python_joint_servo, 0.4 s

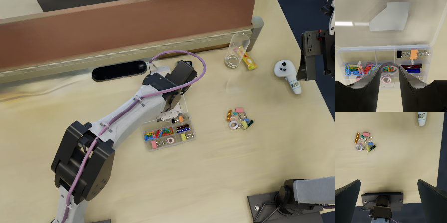R joints -12 86 110 -88 -4 -9, 272 -359 317, 44 -1 -90, -3 -100 0, 87. L joints -46 123 99 -53 -13 -51, 318 -5 64, 32 -1 -95, 10 -99 4, 27. Camera 3 43 868, 38 -6 -92, -16 -99 0
right.servo_j([-0.206, 1.498, 1.919, -1.538, -0.079, -0.156])
right.gripper.move(0.087)
left.servo_j([-0.809, 2.154, 1.735, -0.919, -0.226, -0.884])
left.gripper.move(0.027)

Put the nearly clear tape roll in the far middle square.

left.servo_j([-0.822, 2.196, 1.718, -0.911, -0.270, -0.902])
left.gripper.move(0.017)
